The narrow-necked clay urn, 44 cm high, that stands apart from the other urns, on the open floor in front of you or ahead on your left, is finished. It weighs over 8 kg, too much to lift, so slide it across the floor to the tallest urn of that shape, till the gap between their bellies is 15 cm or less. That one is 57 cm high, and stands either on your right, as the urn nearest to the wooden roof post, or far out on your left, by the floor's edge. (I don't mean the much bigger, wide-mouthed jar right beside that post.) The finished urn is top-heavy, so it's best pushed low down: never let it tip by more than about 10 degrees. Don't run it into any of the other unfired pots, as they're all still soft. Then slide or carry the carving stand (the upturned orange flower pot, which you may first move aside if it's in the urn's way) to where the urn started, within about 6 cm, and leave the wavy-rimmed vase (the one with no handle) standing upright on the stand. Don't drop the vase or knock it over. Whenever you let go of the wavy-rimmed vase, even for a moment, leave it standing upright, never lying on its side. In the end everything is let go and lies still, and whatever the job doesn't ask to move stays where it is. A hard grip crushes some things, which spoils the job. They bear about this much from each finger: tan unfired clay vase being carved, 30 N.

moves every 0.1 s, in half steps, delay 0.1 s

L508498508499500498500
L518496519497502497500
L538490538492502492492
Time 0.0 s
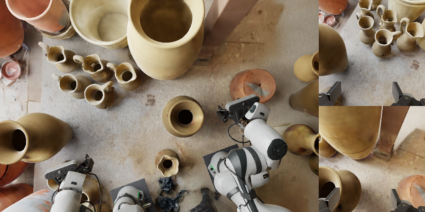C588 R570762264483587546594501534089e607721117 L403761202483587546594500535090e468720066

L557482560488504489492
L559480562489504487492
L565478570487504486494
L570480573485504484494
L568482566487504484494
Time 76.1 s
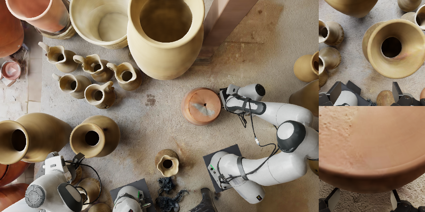C588 R592886272463592489470499595089e631725225 L400771192501600505551495586089e481704100

R364490443491482512500
R369494445491482512500e458496527
R362490441491482512500e454494526
R360492442493480513500e454496528
R361490447493480513500e453496530
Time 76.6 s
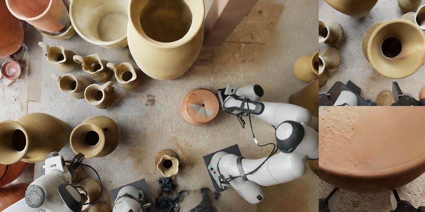C588 R590885271463592489471499596089e630724225 L400771192501600505551495586089e481704100

R360494449493478513500
R368494442491480512500
R383494442491482510500e464496522
R375494438491482510500e461498523
R372498435491484510500
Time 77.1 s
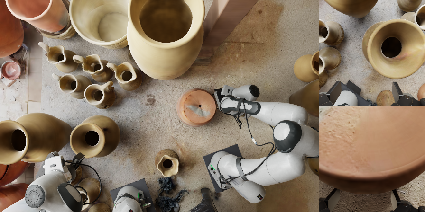C588 R583884271462592489468498595089e628723226 L400771192501600505551495586089e481704100

R376494434491486510500e461498523
R369492430491486510500e457496524
R376488434489486510500e458492520
R368484432489486510500
R363488431489484512500e452494525
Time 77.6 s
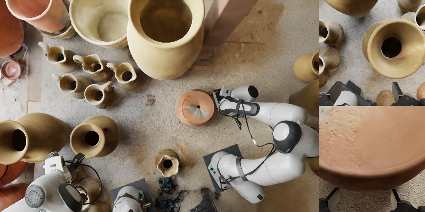C588 R582884270463592489468498595089e627723226 L400771192501600505551495586089e481704100

R365488439491484510500e450492527
R382488438491484510500
R380492437491484510500e452494525
R370492435491482510500e447494530
R370496433492484508500
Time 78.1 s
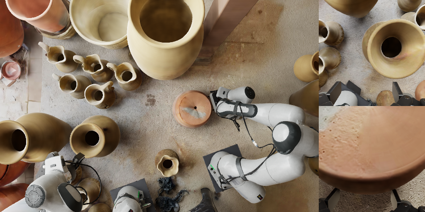C588 R576882268462592489469498595089e626722226 L400771192501600505551495586089e481704100

R368496432491484510500e444498534
R370494435491482510500e443496531
R368494436491482510500e442498535
R367498440493480511500
R368498440493478511500e444500535
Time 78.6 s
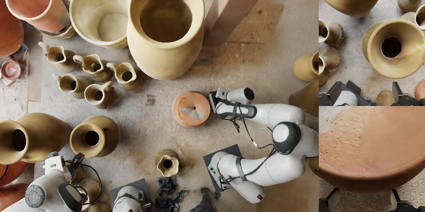C588 R576882267462592489471499596089e626722226 L400771192501600505551495586089e481704100

R368500444493478511500e440504541
R373500439493478511500
R382498436492482508500
R375500432494482509500e452506534
R376498434494482509500e452506534
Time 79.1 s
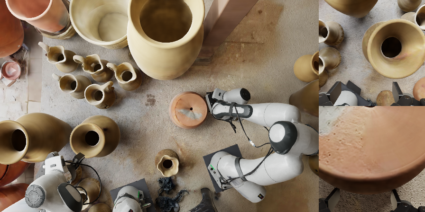C588 R570882266462592489470499595089e623721228 L400771192501600505551495586089e481704100

R375498432492482508500
R383500432490484508500
R389498433489484510500e465508526
R387498433491484510500
R387498433489484510500
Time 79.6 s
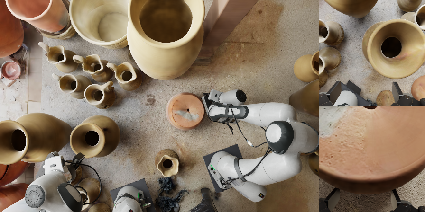C588 R564881264462592490469498595089e620720229 L400771192501600505551495586089e481704100

R393498434490484508500
R395498435490484508500e467510527
R392498436492484508500
R394498437490484508500
R402500438490486508500
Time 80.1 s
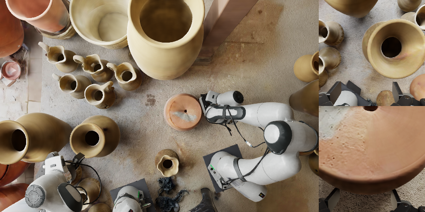C588 R561880263462592490468498595089e618720229 L400771192501600505551495586089e481704100

R408498440489484510500e471510524
R409496442489484510500
R413494443490484508500
R500500500500500500500
hold
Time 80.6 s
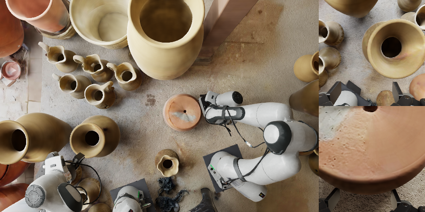C588 R560880262462592489469498595089e618720229 L400771192501600505551495586089e481704100

hold
hold
hold
hold
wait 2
R505496503
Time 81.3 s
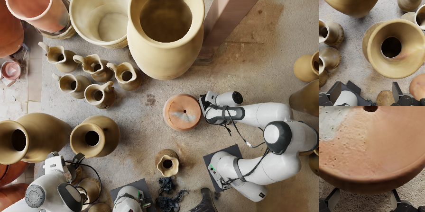C588 R560880262462592489469498595089e618720229 L400771192501600505551495586089e481704100

R511492505
R524478510
R537464515499502498500
R548434524497504487500
R553410534496508476500
R549386537493514463500
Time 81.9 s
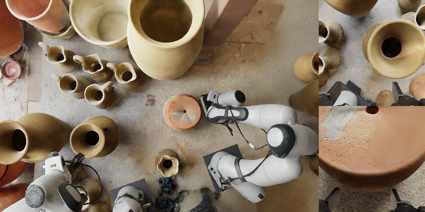C588 R562876262462591487470501595089e618716225 L400771192501600505551495586089e481704100

R538368538489518452500
R516366527488522448500
R493370519489524444500
R461390507492522449500
R439408495493522453500
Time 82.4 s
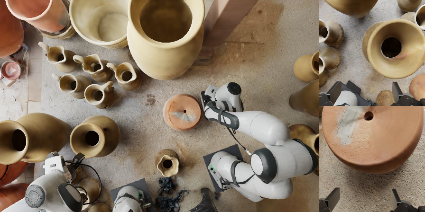C588 R567858261487597478482519597089e598701209 L400771192501600505551495586089e481704100

R441432498496516466500
R436450492497514472500
R429462488498512477500
R419466484496514476500
R427470496498510483500
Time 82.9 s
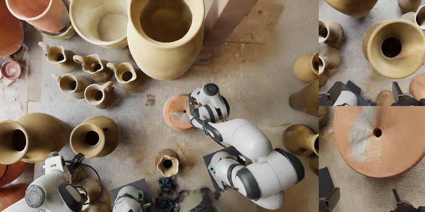C588 R558850253509596472498528596089e585696200 L400771192501600505551495586089e481704100

R419470494498510483500
R412470488496510483500
R402472480493512480500
R406478489493508486500
R399482485491510487500
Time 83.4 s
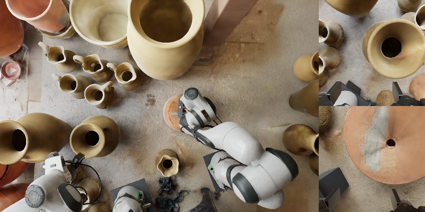C588 R550846245524592469510530595089e581697199 L400771192501600505551495586089e481704100

R394486480488512489500
R385486471485514486500
R394490480488512491500
R391490475486512490500
R390490471484514488500
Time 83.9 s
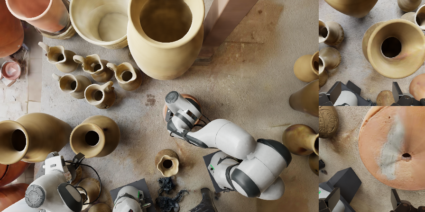C588 R539843237536586464521531593089e579699206 L400771192501600505551495586089e481704100

R385488463483516484500
R397492474486512488500
R396496470485514486500
R397498466483516484500
R396498462483516479500
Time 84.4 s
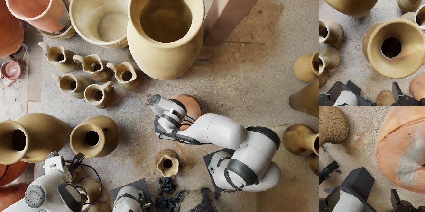C588 R527839228544579457532531590089e575705216 L400771192501600505551495586089e481704100

R392500453480518474500
R391504442477522469500
R406508454477520478500
R412514447475524475500
R418514440472528470500e420600558
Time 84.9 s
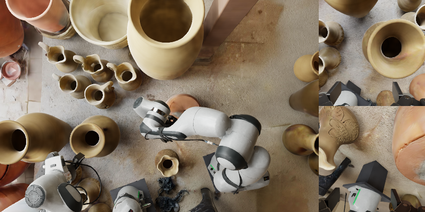C588 R516838219555567450544527585089e565716226 L400771192501600505551495586089e481704100

R422514431470530464500e415606553
R424518425471530460500
R424522423471530458500
R427524422469532457500
R429524422470534455500
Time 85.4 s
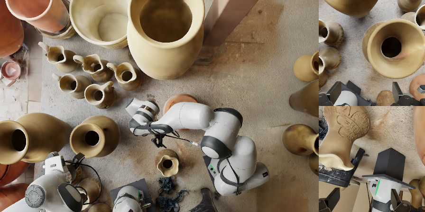C588 R511839207562546437562521576089e554729233 L400771192501600505551495586089e481704100

R430524425470534455500
R432524427472534456500
R432526427472532456500
R436534433475530461500
R439542437476528463500
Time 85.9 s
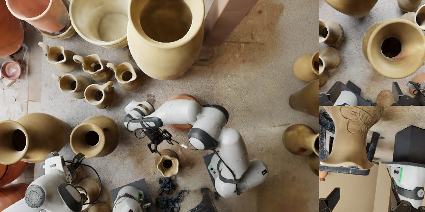C588 R506842194561519423577508563089e545745238 L400771192501600505551495586089e481704100

R445558449480524472500
R449570456481522477500
R455584466485518484500
R459588475488516491500
R462578480489514495500
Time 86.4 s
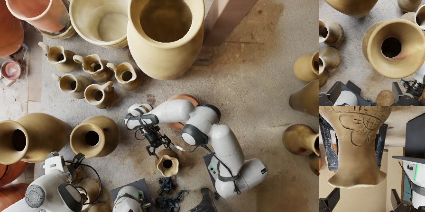C588 R503851187556504418583499556089e540760239 L400771192501600505551495586089e481704100

R463572485492512498500e467578482
R464566487494510500500e468568480
R466560489496510501500
R466554489495510503500
R468548488493510504500
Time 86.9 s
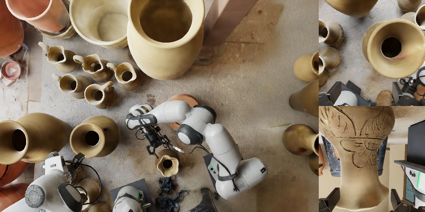C588 R502861185555502417583497555089e537769238 L400771192501600505551495586089e481704100

R470544488493510504500
R472544489493510504500
R474544489493508504500
R474546489493508504500
R476542490493508504500
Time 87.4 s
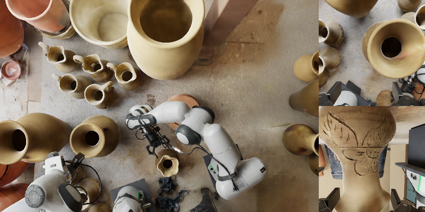C588 R502865185555501416584496555089e536772238 L400771192501600505551495586089e481704100

R476536490492508506500
R477530492492508506500
R479526493494508507500
R479524493494506507500
R479524493494506507500
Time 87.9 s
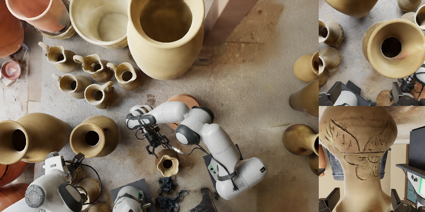C588 R501867185554501416584496554089e536775237 L400771192501600505551495586089e481704100

R479522493495506505500
R484518492496506501500
R489510495
R494502499
R500496502
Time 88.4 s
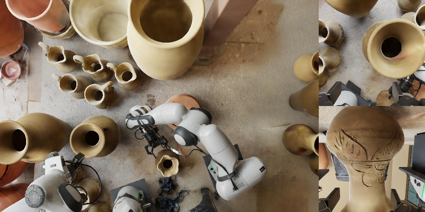C588 R499871183552500415585499552089e534778235 L400771192501600505551495586089e481704100

R501492504
R501492502
R502492500
R502494500
R504494501
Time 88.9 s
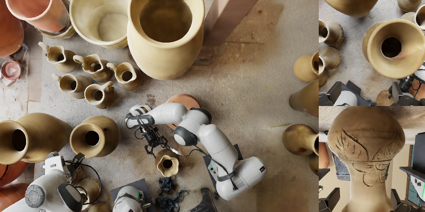C588 R498870184552500414586500552089e534779235 L400771192501600505551495586089e481704100

R502494500
R502494500
R502496500
R502496500
R502496500
R502496500
R502496500
R504496499
R504496499
R504498499
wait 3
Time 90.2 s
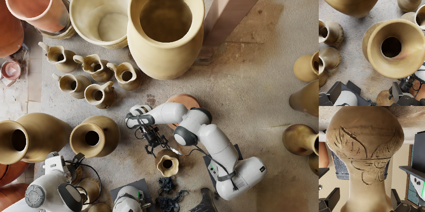C588 R499869184552499415585500552089e534778236 L400771192501600505551495586089e481704100

hold
R498502500
R500502494
R502502490
R508502477
R512502468
R518500459
R519498455
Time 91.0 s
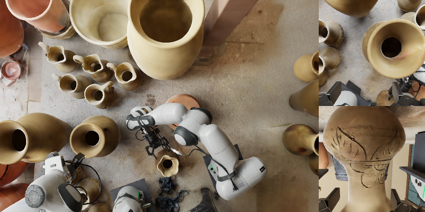C588 R500870181552499415585499552089e534777236 L400771192501600505551495586089e481704100

R519496457
R518496459
R517494463
R517494465
R516494467
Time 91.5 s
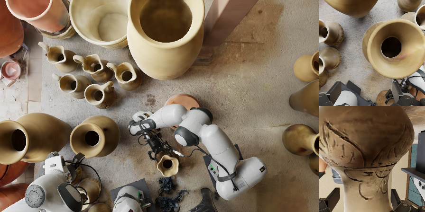C588 R505870174553499415585498553089e535774236 L400771192501600505551495586089e481704100

R514496470
R510496476
R507496479
R507498481
R507498481
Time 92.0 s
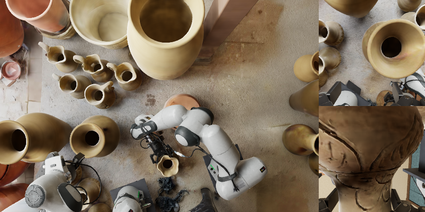C588 R507870169552499415585497552089e535771236 L400771192501600505551495586089e481704100

R506498485
R505498487499502506500
R505498489499502506500
R502498492499502506500
R501498496499500506500
